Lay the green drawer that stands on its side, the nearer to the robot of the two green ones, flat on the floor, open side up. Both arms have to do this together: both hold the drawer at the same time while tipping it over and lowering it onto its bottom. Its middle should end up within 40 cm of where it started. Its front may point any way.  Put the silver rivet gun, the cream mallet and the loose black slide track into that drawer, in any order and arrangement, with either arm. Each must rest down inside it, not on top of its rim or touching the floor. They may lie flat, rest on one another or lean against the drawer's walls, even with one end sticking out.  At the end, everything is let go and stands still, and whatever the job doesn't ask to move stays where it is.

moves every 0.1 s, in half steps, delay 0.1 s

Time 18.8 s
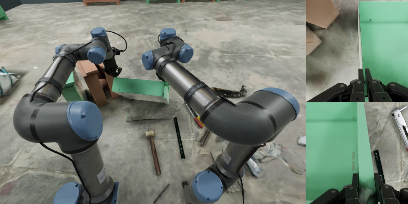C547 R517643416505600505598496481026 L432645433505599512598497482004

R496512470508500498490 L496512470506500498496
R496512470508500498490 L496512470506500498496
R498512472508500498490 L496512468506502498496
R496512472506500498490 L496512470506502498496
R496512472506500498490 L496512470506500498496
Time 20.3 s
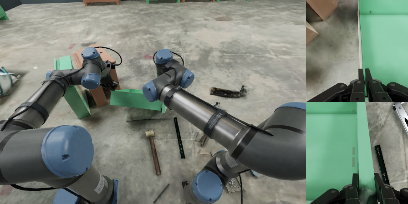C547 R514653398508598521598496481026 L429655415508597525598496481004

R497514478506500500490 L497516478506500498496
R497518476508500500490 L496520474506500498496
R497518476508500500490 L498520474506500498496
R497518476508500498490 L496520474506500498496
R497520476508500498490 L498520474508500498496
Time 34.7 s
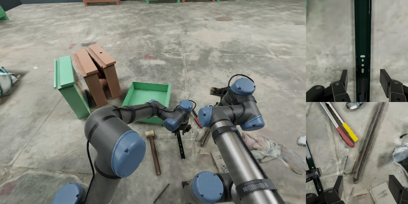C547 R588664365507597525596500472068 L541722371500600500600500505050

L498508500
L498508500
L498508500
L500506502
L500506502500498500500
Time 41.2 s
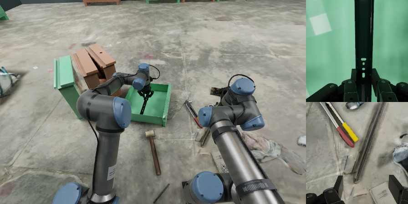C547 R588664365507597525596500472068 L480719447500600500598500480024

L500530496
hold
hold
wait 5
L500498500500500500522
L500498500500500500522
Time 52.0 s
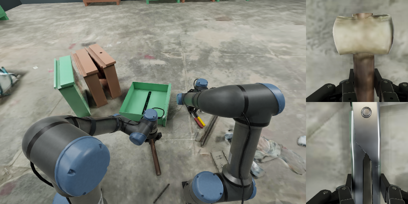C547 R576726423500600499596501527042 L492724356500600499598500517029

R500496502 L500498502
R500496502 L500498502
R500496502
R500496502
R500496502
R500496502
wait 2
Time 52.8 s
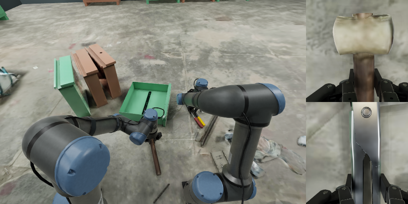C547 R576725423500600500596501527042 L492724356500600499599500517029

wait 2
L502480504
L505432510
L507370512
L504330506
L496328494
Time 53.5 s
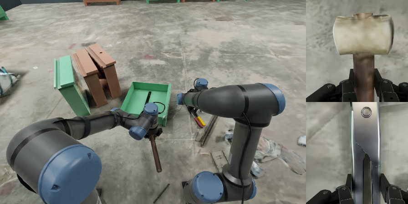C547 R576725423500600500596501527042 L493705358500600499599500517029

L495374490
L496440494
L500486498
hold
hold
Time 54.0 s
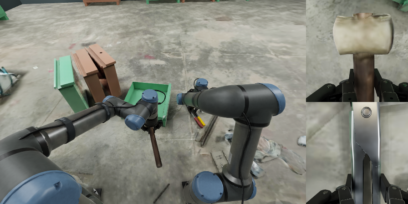C547 R576725423500600500596501527042 L492689357500600500599500517029

hold
L502500508
L504494532500502500490
L508486571500506500490
L507478611500510500490
L505476643500514500490
L500476668500516500490
L491478688500516500490
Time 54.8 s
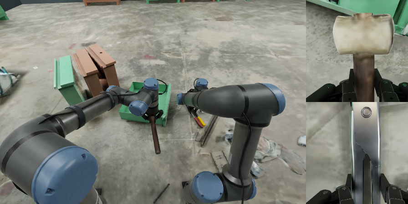C547 R576725423500600500596501527042 L494685382500600500600500509029

L480484703500518500490
L465492708500518500490
L451502709500520500490
L438510701500518500490
L427518688500520500490
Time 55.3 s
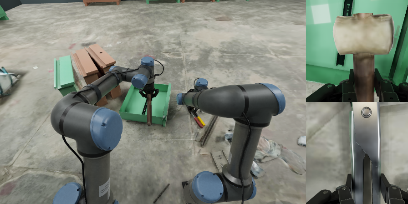C547 R576725423500600500596500527042 L486682428500600500600500495029

L422524672500518500490
L419528651500516500490
L422528626498514500490
L430528600498512500490
L446522571500510500490
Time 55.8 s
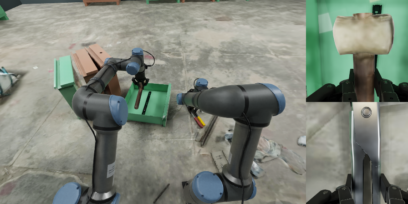C547 R576725423500600500596500527042 L468687461500600500598500482029

L465516544
L485508517
L496504506
hold
hold
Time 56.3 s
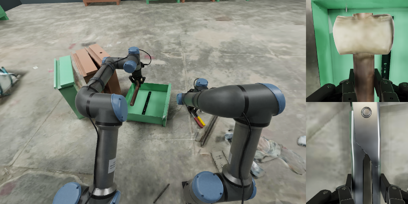C547 R576725423500600500596500527042 L464689466500600500598500480029

hold
L500544504
L500632508
L500712502
L498698494
L498608492
L500530498
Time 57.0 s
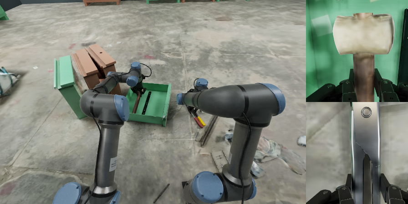C547 R576725423500600500596500527042 L464722466500600500598500480029

hold
hold
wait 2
L500500500500500500522
L500498500500500500522
L500498500500500500522
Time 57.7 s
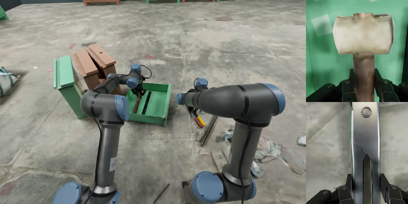C547 R576725423500600500596500527042 L464722466500600500598500480033

L500498500500500500515
hold
hold
hold
L500462504
L500382506
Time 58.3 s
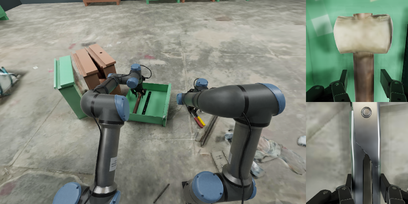C547 R576725423500600500596500527042 L464721466500600500598500480051

L500306504
L500314498
L498398496
L498472498
hold
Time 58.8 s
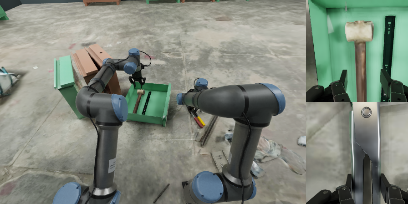C547 R576725423500600500596500527042 L464692466500600500598500480051

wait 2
R500480502
R500432508
R499370510
R500330506
R500334494
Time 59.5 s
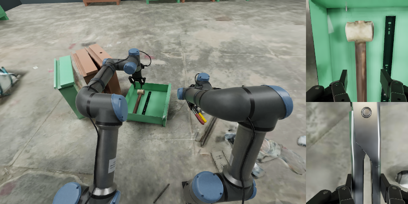C547 R576707424500600500596500527042 L464692466500600500598500480051

R501380490
R500442492
R500484498
hold
hold
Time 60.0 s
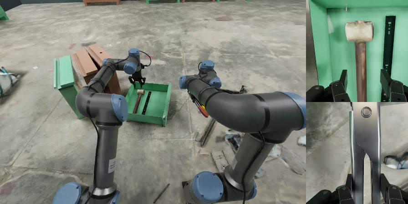C547 R576691423500600500596500526042 L464692466500600500598500480051

hold
R492500506500502500490
R469500522500506500490
R431498544500514500490
R392498564500522500490
R361498574498528500490
R335500578498530500490
R317502573498532500490
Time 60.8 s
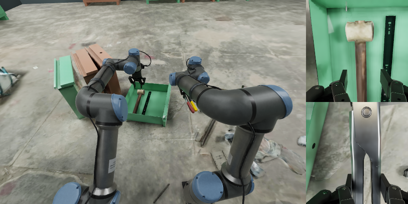C547 R552690437500600500599500510042 L464692466500600500598500480051

R306504563500534500490
R307506551500534498490
R317508537500530498490
R340508524500526500490
R375510513500520500490
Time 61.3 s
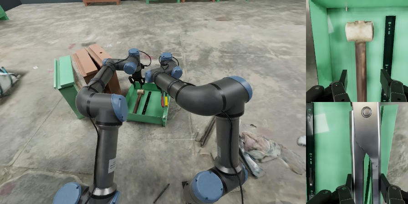C547 R514691447500600500599500488042 L464692466500600500598500480051

R420508505498512500490
R464506500
R492504500
hold
hold
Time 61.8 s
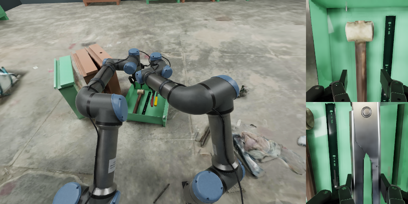C547 R500692448500600499598500480042 L464692466500600500598500480051

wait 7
R500538504
R498624506
R500698502
R504686494
R504600494
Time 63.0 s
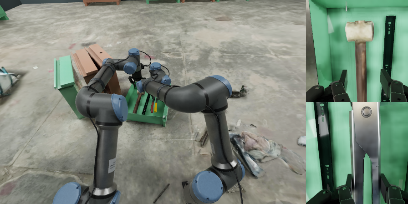C547 R500719449500600499598500480042 L464692466500600500598500480051

R502526498
hold
hold
hold
R500498502500500500517
R500498502502500500517
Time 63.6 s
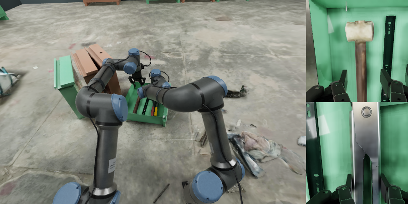C547 R500722448500600499598500480042 L464692466500600500598500480051

R500498502502500500517
R500500500500500500514
hold
hold
hold
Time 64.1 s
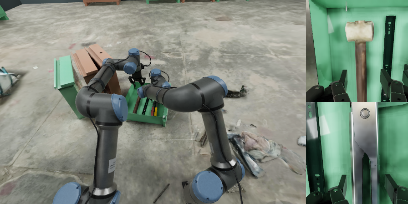C547 R500722449500600500598500480058 L464692466500600500598500480051

hold
R500476502
R495416510
R493336512
R498284508
R504286494
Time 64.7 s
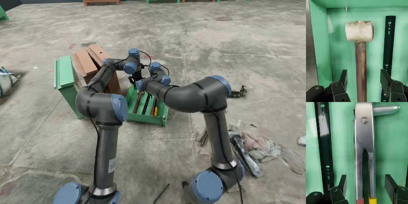C547 R500699450500600499598499480058 L464692466500600500598500480051

R507344488
R504422492
R502478498
hold
hold
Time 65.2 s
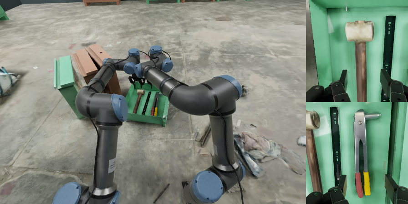C547 R500680449500600499598500480058 L464692466500600500598500480051

hold
hold
hold
hold
hold
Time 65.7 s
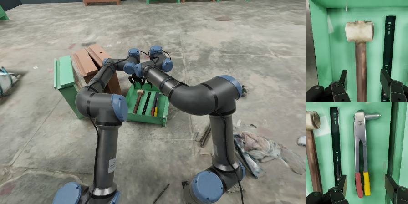C547 R500680449500600499598500480058 L464692466500600500598500480051

hold
hold
hold
hold
hold
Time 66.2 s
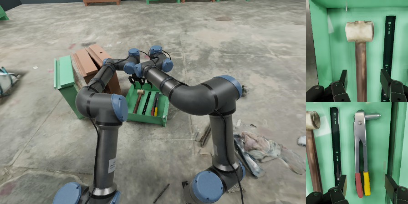C547 R500680449500600499598500480058 L464692466500600500598500480051

done
